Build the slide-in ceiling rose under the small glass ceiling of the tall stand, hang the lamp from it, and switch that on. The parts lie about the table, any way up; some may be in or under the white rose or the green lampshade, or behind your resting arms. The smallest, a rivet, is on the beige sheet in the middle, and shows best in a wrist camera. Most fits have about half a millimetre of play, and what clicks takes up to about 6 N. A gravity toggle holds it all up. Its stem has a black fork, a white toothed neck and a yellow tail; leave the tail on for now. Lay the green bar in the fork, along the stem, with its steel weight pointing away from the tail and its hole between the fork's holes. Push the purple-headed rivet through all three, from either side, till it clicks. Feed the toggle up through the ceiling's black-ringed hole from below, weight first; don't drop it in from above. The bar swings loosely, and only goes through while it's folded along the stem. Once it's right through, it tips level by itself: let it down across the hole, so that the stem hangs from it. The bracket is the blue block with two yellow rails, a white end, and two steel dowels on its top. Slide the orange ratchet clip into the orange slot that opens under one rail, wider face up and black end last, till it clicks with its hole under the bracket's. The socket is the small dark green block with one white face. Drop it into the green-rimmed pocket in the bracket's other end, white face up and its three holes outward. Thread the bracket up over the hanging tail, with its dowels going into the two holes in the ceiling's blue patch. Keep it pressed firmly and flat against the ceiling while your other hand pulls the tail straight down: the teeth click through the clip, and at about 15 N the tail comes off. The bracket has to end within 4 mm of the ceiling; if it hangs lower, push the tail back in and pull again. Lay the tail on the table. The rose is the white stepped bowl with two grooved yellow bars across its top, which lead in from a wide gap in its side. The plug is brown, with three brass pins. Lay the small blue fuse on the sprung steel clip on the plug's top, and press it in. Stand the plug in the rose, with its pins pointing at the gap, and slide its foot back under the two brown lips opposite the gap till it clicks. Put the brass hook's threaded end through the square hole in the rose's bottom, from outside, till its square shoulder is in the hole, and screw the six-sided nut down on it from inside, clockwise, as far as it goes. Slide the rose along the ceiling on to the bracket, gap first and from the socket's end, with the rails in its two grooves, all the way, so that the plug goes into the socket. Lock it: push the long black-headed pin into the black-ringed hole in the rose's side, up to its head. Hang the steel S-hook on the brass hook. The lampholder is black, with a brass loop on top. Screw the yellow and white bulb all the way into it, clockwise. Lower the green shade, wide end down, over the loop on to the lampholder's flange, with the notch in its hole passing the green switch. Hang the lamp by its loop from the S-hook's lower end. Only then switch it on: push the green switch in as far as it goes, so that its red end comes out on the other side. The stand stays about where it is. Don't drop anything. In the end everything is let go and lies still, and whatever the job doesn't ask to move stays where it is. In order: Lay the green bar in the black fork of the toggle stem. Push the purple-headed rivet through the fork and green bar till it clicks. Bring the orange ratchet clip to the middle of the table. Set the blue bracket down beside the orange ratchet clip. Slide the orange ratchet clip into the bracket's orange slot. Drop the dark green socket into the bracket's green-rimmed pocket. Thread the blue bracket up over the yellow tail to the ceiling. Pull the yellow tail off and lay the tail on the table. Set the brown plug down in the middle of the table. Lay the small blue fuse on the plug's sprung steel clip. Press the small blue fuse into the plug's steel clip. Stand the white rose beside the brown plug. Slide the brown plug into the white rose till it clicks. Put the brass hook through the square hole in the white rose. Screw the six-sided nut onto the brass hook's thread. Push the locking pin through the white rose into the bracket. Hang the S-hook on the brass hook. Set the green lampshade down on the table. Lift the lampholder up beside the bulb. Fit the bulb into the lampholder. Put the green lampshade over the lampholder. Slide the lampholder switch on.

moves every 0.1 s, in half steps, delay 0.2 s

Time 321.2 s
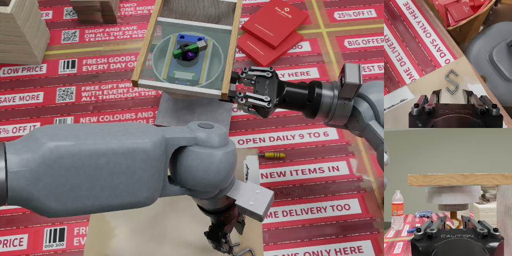C559 R507648358402494517517501599030e622653267 L522701301522597488451500413042e424594289

L504522500
L504514498
L502506498
L502504498e510490501
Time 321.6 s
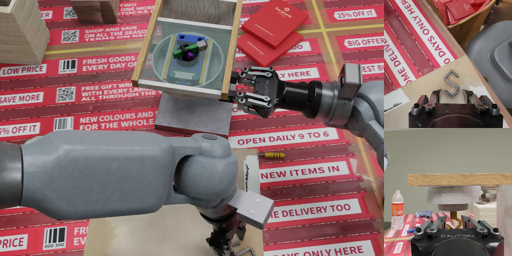C559 R507648358402494517517501599030e622653267 L523707301522597487451500413042e427595290

L502504498e508490501
L500504498
L500504500
L500504500
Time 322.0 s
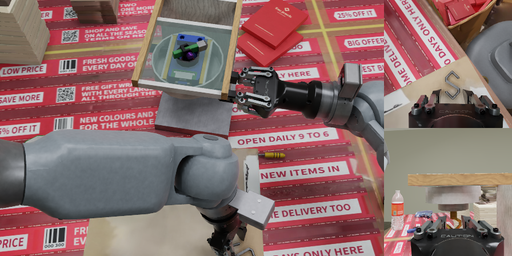C559 R507648358402494517517501599030e622653267 L524707301523597488451500413042e427594290

L498504498
L498504498
L498504498
L498504498
L498504498
L498504498
L498504498
L498504498498498500470
L498504498498498500470
L500504502500500500478
L500504502500500500485e508492501
